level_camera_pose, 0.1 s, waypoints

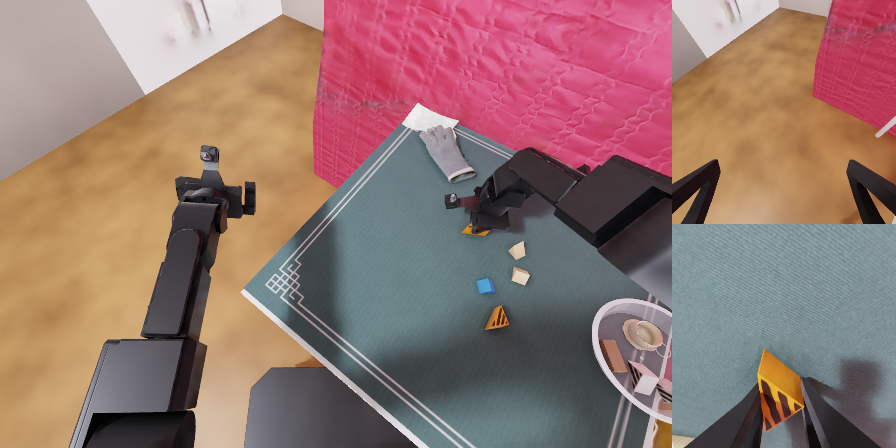R 352 647 368, 0 100 0, 14 0 99, 28. L -237 519 393, -9 54 84, 99 14 1, 99. Base. Camera 667, 0 87 50, 100 -1 0
R588662342500600500514500599028 L441630348491554584599514501099 B500500500

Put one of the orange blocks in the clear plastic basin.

R588661341502600499514501599016
